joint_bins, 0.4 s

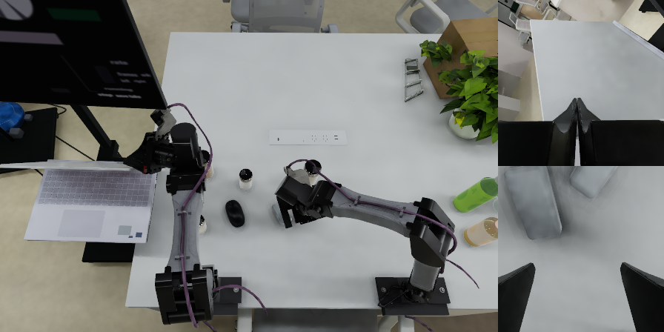R joints 60 112 84 -50 15 42, 213 19 73, 33 6 -94, 28 -96 4, 87. L joints 5 70 58 -4 -66 36, 279 497 325, 32 94 -11, 57 -29 -77, 0. Camera -124 193 1064, 46 -1 -89, 0 -100 1

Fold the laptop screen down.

117 91 92 128 140 144 255 147 94 110 95 162 96 0
